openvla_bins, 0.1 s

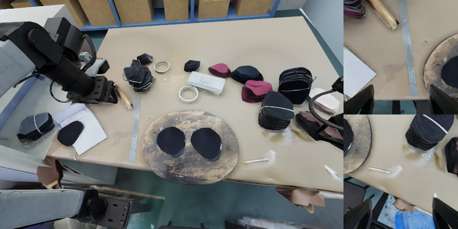R 366 34 335, -5 28 96, 95 -28 14, 71. L -215 -46 475, 17 31 93, 98 1 -18, 65. Camera 556, -9 -53 -85

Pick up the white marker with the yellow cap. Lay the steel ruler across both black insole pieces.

125 137 140 128 108 109 142 137 136 145 118 125 127 119
